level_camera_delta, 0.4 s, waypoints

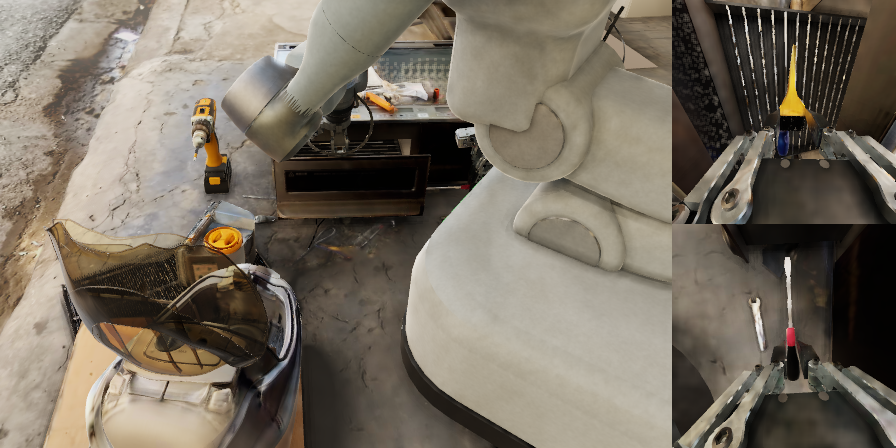R 319 743 1015, -21 98 -1, -7 0 100, 16. L 9 680 1027, 3 97 26, -4 -26 97, 35. Camera 795, 0 65 76, 100 0 0

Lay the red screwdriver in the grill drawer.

R500500500500500500484 L500553497498499500465
